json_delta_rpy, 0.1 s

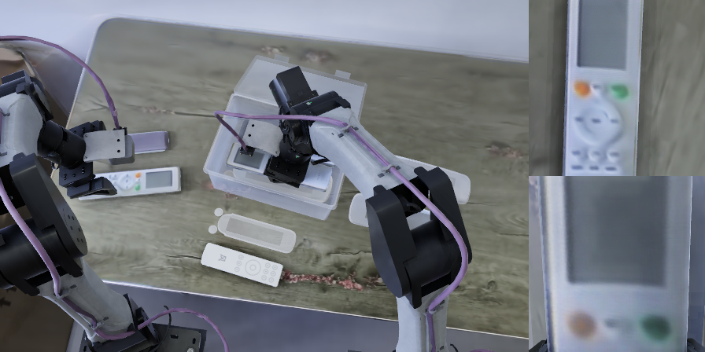R 349 34 64, 2 27 -96, 99 -16 -3, 51. L 285 337 99, 6 -39 -92, -96 -27 5, 75. Camera -13 15 949, 36 5 -93, 13 -99 0

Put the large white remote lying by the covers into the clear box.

{"right": {"position": {"x": 0.2, "y": 0.1, "z": -5.3}, "rotation": {"roll": 0.0, "pitch": -0.2, "yaw": 0.0}, "grip": 0.42}, "left": {"position": {"x": 1.2, "y": -4.3, "z": -13.7}, "rotation": {"roll": 0.4, "pitch": 0.0, "yaw": -0.4}, "grip": 0.85}}
